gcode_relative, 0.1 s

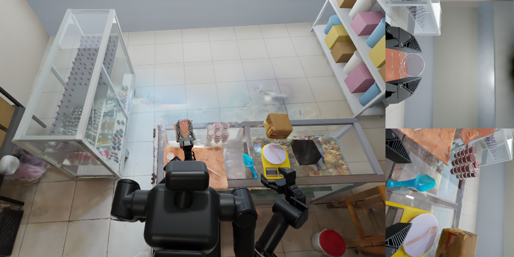R 260 -445 152, 75 30 -59, 37 -93 -1, 103. L 514 44 215, 98 19 9, 19 -98 0, 46. Camera -146 -36 1357, 47 2 -88, 5 -100 1

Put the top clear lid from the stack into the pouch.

T2 G91 G1 X0.0 Y0.0 Z0.0 A0.0 B0.0 C0.0 S42.8
